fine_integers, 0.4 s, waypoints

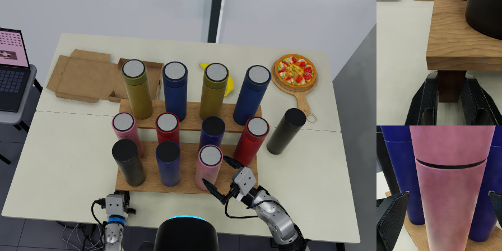R 268 -69 222, 62 78 -9, 78 -62 -2, 81. L 256 212 26, 96 0 -28, 0 -100 0, 20. Camera -10 11 1029, 45 0 -89, 4 -100 2
26811,-6888,22241,-17729,-8342,-16099,8116,25642,21238,2582,25109,17,18869,1993

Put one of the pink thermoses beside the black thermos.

28155,-5208,21883,-17788,-8431,-16112,7771,25641,21238,2581,25082,26,18894,0
